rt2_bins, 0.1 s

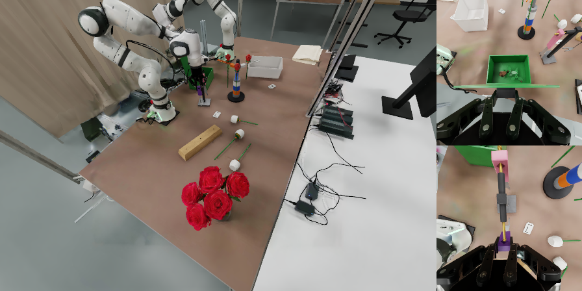R 219 -340 208, 2 -5 -100, 92 40 0, 29. L -135 -38 255, 42 10 -90, 24 -97 0, 45. Camera 871 -1132 882, -33 50 -80, 86 50 -5

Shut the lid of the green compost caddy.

0 128 129 128 128 128 128 255 137 130 129 127 130 128 241
